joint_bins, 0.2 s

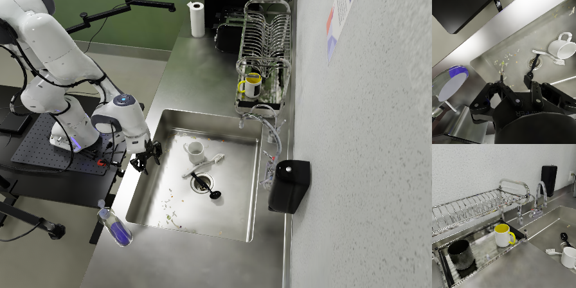R joints -10 -1 -15 -160 -31 168 34, 394 -158 138, 15 -16 -98, 52 85 -6, 60. Camera 751 -725 1194, -9 56 -82, 99 16 0

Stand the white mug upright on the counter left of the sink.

131 137 133 132 135 131 124 176
